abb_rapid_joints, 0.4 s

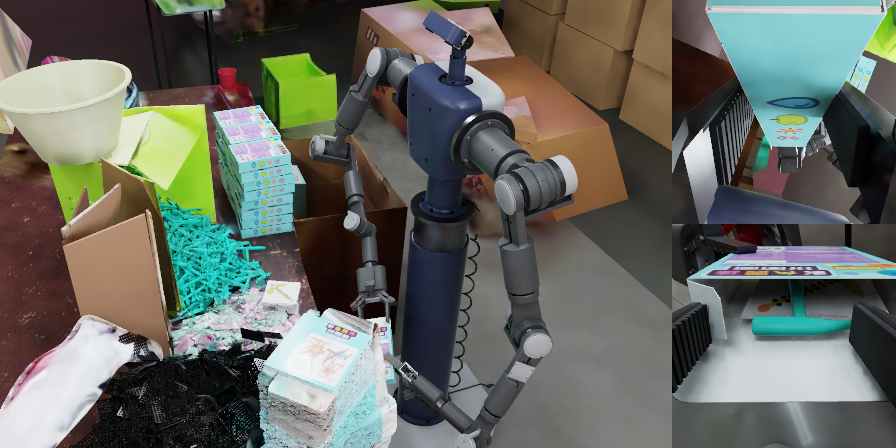R joints -73 73 6 -84 -25 6 62, 243 95 -75, 28 87 -40, 89 -39 -23, 71. L joints -80 -76 104 -38 -130 87 41, 246 217 -102, 36 -93 8, 34 21 92, 35. Camera 869 1473 1329, -28 -78 -56, -94 34 0
T_ROB_R: MoveAbsJ [-72.5,73.3,6.4,-84.0,-25.2,5.6,61.9], vmax, fine, tool0;
T_ROB_R: g_MoveTo 70.9;
T_ROB_L: MoveAbsJ [-80.4,-76.4,103.7,-37.7,-130.1,87.0,41.3], vmax, fine, tool0;
T_ROB_L: g_MoveTo 34.6;

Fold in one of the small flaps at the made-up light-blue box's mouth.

T_ROB_R: MoveAbsJ [-72.3,74.8,7.6,-80.8,-25.6,3.2,62.2], vmax, fine, tool0;
T_ROB_R: g_MoveTo 72.9;
T_ROB_L: MoveAbsJ [-79.9,-76.4,103.9,-38.9,-130.3,86.5,40.6], vmax, fine, tool0;
T_ROB_L: g_MoveTo 31.8;
